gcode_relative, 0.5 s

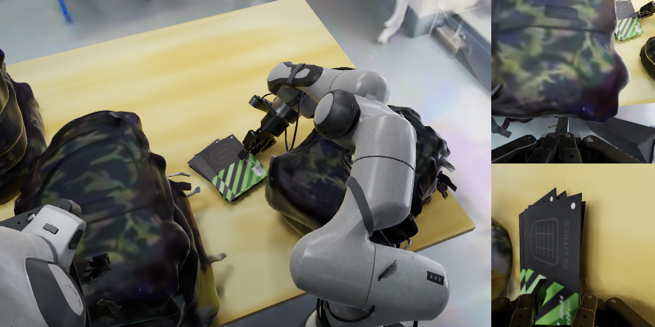R 560 -549 28, 19 71 -68, -11 -67 -73, 42. L 350 61 456, 16 -32 -93, -48 -85 21, 0. Camera -77 119 1252, 41 -43 -81, -72 -69 0

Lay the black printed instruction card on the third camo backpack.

T1 G91 G1 X0.2 Y-2.8 Z18.4 A3.1 B-0.5 C-0.4 S26.6
T2 G91 G1 X0.0 Y0.0 Z0.0 A0.0 B0.0 C0.0 S0.1
